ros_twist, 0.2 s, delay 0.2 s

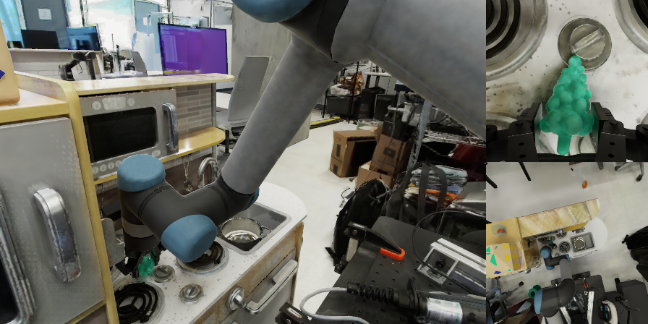R 724 136 31, 31 -12 -94, -4 -99 11, 40. Camera 225 394 496, 60 -71 -36, -76 -65 3

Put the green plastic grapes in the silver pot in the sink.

twist: {linear: {x: -0.009, y: 0.005, z: 0.032}, angular: {x: 0.00, y: 0.01, z: 0.00}}
gripper: {position: 0.000}
